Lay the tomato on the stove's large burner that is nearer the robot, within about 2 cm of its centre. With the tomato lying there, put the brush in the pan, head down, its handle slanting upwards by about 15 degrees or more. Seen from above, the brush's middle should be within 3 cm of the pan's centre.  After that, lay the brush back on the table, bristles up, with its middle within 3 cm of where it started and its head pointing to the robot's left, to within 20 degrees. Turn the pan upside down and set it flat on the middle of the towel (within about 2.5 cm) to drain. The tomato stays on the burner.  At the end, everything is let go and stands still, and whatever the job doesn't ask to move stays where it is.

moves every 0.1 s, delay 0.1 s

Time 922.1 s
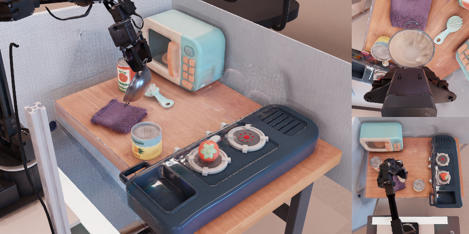C535 R483620475539591483470495405037

R487499508494497481500
R486500507493497481500
R486502507492497481500
R486503507492497481500
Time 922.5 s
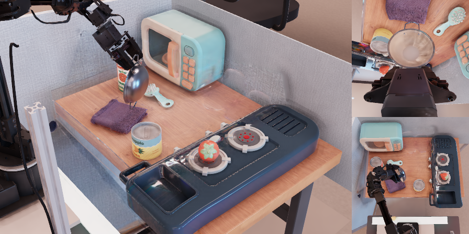C535 R478619477562575476468496405037

R486506507491497482500
R487510506491497481500
R487511507490497481500
R486512507490497482500
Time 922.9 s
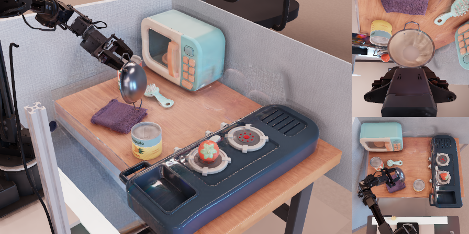C535 R473619479579553470466498406037

R486513507490497482500
R487516506490498482500
R487519507490498481500
R490526506492498488500
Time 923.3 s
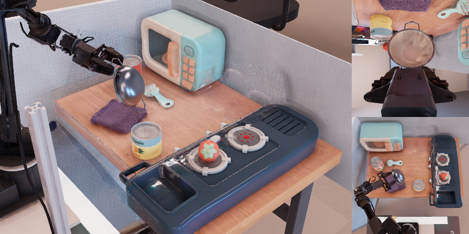C535 R467623480589528465464498407037

R494532504494497495500
R490529505496498499500
R485527508497498501500
R482528509499498504500
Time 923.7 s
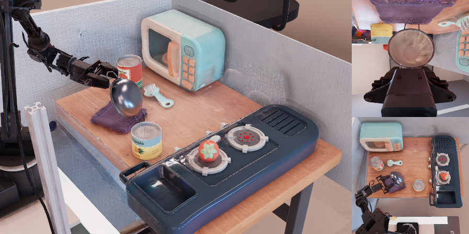C535 R463632482592518465465497406037

R482530508500498508500
R485529507501498509500
R489527505501499508500
R493523504500499506500
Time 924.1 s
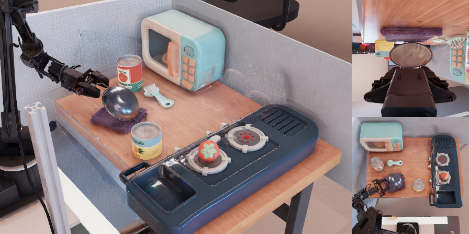C535 R457641485590526466466496406037

R496516502499498503500
R497514502500499503500
R497514502500499504500
R497515502500499504500
